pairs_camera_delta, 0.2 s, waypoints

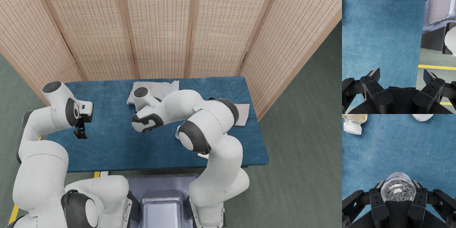R -140 64 1248, 1 51 86, 29 82 -49, 52. L -420 76 1023, 5 54 84, 9 84 -54, 85. Camera 1225, 1 -52 -86

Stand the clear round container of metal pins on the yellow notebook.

R: position x=+44 y=+12 z=-15 rotation rx=-0.3 ry=-1.2 rz=-0.2 grip=-12 | L: position x=+26 y=-15 z=+26 rotation rx=+0.3 ry=+0.4 rz=-1.4
